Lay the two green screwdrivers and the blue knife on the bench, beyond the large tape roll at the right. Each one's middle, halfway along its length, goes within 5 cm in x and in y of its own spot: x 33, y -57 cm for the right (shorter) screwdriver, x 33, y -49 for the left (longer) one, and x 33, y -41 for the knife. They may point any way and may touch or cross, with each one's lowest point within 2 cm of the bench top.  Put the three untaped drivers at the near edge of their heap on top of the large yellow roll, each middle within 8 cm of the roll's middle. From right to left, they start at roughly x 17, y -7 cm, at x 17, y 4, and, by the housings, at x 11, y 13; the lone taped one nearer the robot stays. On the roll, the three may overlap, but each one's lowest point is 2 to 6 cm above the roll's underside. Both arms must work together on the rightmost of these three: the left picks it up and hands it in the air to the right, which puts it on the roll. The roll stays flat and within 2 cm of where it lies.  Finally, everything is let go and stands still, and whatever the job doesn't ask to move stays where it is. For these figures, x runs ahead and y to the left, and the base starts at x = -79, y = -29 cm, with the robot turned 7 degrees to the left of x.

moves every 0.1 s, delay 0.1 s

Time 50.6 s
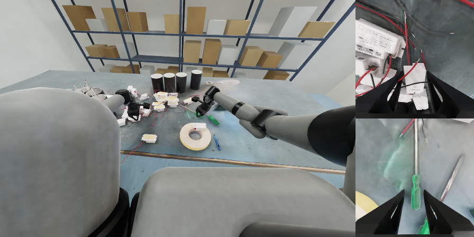C546 R543636389479596520569501573043e578563304 L427634379499600499520499402054e431556292

R502503501 L502504499
R502500502 L502502499
R502500501
R503500501
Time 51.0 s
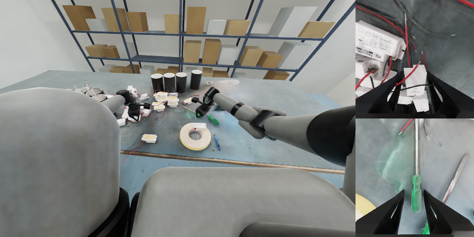C546 R543638389478596519569501573043e577564304 L428635379500600499519499402054e432556292

R503499501
R503499502
R502500501
R502500500
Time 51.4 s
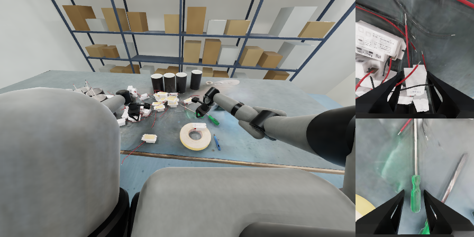C546 R543638389479596520569501572043e577564304 L428635379500600499519499402054e432556292

hold
hold
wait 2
R501499501500501500460 L500499500500499500460
R502499502500501500460 L499499500500499500460
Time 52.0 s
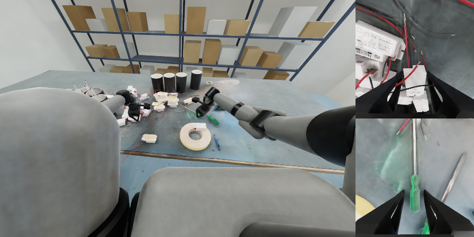C546 R544638390479596520570500572036e577564304 L428635379499600499519499402048e432556292

R502499501499500499472 L500499500500500500460
R502499500499500499482 L500498500501500500460
R502499500500500499482 L500498500500500500460
R501499500500500500482
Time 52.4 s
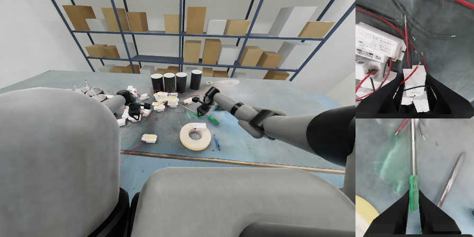C546 R544638390479596520570501571019e577564304 L429635379499600500519500402042e432556292

L498499499
hold
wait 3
R500493500 L507495497
R500488500 L514491495
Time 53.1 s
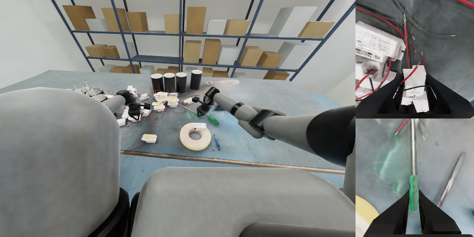C546 R544638390479596520570501571019e577564304 L429635379499600499519499402042e431556292

R501482501 L525491491
R500479500 L529493488
R500482501 L520495492
R501482499 L518488493
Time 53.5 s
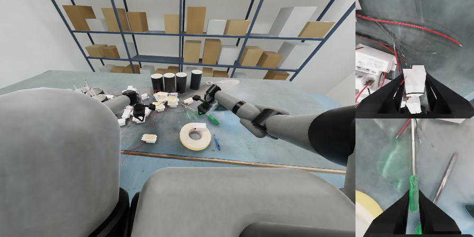C546 R545633390479596521571500571019e578562304 L439633375500600498519498402041e429554290

R504482497 L520481491
R506478498 L528478489501501500490
R503484500 L517485495
R507486497 L514486493501501500490
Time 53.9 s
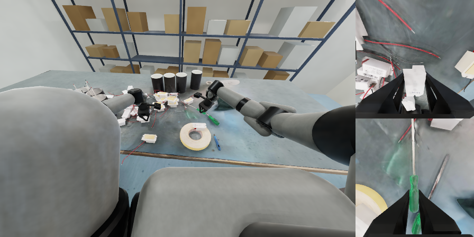C546 R546627390479596521571500571019e581560304 L449628371500600499518499402041e427552288

R512486494 L518483489
R517483494 L528477488500502500490
R511488497 L517482496
R511492496 L517488495501502501490
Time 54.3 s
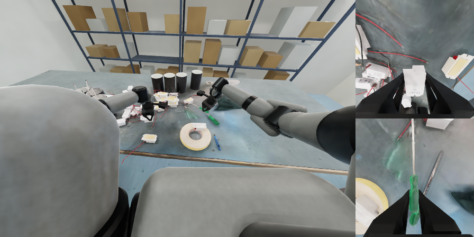C546 R551623389479596521571500571019e586558302 L457622367501600499516499401041e426549287

R514494493 L523491488
R520494492 L533489485500503500490
R513496495 L521490495
R511497495 L521493495
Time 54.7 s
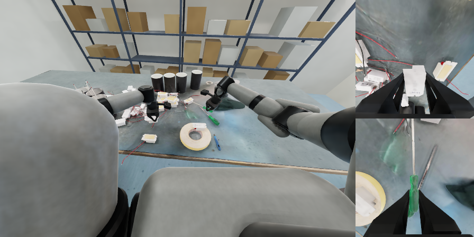C546 R557621387480596521571499570019e590556300 L466619362500600499515499401041e427547288

R512497494 L527497489500502501490
R517497493 L537498485500504500490
R512497496 L524495494502503500490
R510498495 L521494496502502500490e507494506
